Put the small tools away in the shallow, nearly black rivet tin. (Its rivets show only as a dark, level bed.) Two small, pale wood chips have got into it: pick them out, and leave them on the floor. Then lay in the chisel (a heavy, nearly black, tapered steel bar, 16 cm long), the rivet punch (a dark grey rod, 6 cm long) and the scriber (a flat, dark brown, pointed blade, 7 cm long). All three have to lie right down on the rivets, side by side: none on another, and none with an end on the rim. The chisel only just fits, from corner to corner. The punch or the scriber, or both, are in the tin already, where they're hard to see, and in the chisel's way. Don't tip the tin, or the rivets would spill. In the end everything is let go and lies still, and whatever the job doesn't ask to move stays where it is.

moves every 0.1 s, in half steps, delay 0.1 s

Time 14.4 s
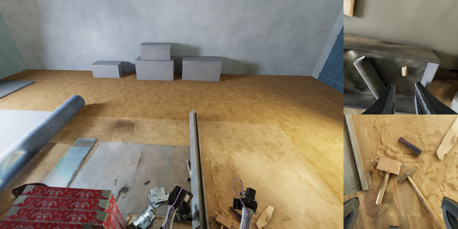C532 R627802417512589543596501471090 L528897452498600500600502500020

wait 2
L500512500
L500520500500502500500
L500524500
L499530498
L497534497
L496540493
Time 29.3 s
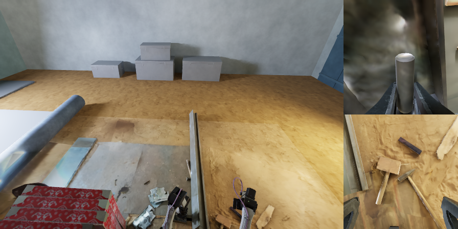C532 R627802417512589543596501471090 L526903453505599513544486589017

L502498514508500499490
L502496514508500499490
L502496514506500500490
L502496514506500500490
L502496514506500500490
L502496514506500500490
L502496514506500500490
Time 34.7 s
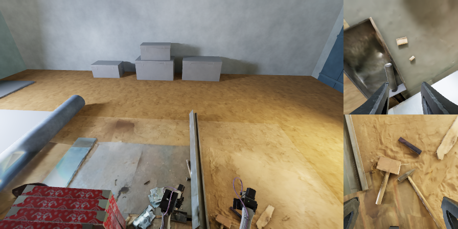C532 R627802417512589543596501471090 L513877467501598521554482582035

L372508603509546535505
L375506611513548534500
L376502617517548532510
L376502621519548532510
L374502624521546531506
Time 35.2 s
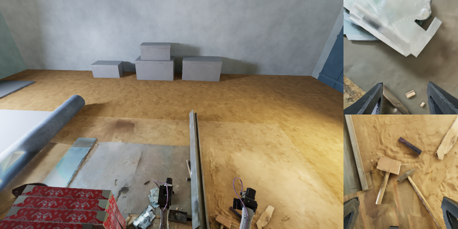C532 R627802417512589543596501471090 L488878486491596527574488566049

L374500624523546530500
L375500626524546528510
L378498627525546525510
L381500630527546523506
L383500629528546520500
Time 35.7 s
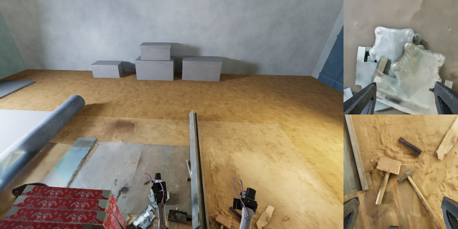C532 R627802417512589543596501471090 L463879507485590541589493546061

L384504627530546520500
L386508626529546518500
L400534613528544516500
L415558600528542514500
L441578576525538511500
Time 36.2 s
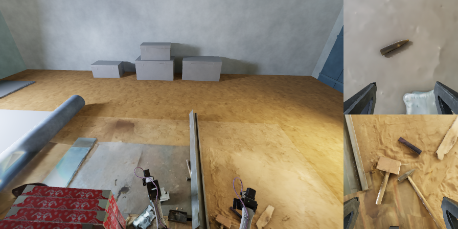C532 R627802417512589543596501471090 L438881529488581557597498523061

L457584563524536509500
L474574549523528507500
L480560542523522505500
L489530535521514506500
L490506533518510504500
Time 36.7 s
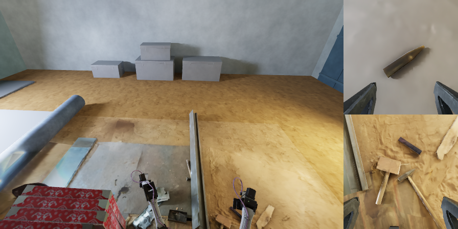C532 R627802417512589543596501471090 L432899536497577563600499507061

L490492527516506503500
L489490525514504504500
L490496520511502503500
L491498518511502503500
L490500514509500501500
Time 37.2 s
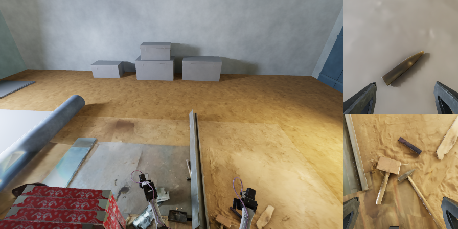C532 R627802417512589543596501471090 L432899538498574567600500504061

L494504506
L497506503
L498502501
hold
hold
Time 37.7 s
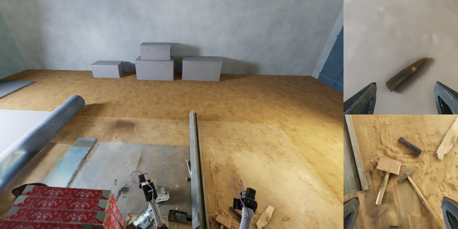C532 R627802417512589543596501471090 L431899539497572569600500504061

hold
L504504513496500495500
L507508527492500490500
L509516535489500485500
L519528525481500481500
L527542506477500480500
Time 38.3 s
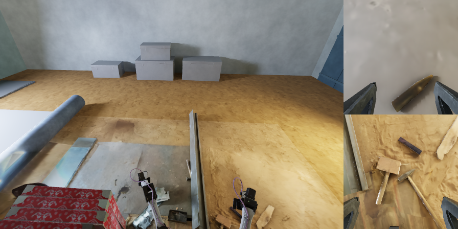C532 R627802417512589543596501471090 L428897547498570571600499503061

L530552490475500483500
L532554477476500485500
L530550477479502488500
L530540482484502490500
L526530489489502493500
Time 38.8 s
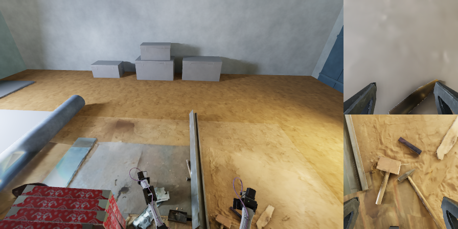C532 R627802417512589543596501471090 L428902548502575566600494504061

L525524492492502494500
L522522495494502496500
L528520489492502496496
L534516482491502497500
L541514476488502496492
